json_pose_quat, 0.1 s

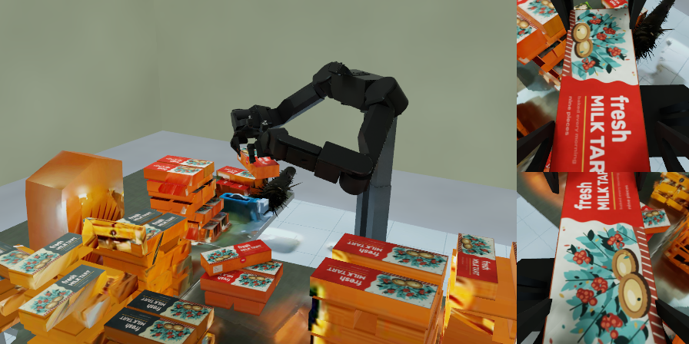R 426 -69 388, 3 71 -71, 100 -5 -1, 81. L 423 69 405, -1 -71 -70, -100 3 -2, 99. Camera 1048 1675 984, -33 -88 -34, -94 35 0
{"right": {"position": [0.426, -0.069, 0.388], "rotation": [0.267, -0.669, -0.637, -0.274], "gripper": 0.081}, "left": {"position": [0.423, 0.069, 0.405], "rotation": [0.270, 0.639, -0.666, 0.274], "gripper": 0.099}}

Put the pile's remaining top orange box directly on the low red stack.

{"right": {"position": [0.426, -0.069, 0.387], "gripper": 0.060}, "left": {"position": [0.427, 0.073, 0.387], "rotation": [0.270, 0.646, -0.660, 0.271], "gripper": 0.100}}
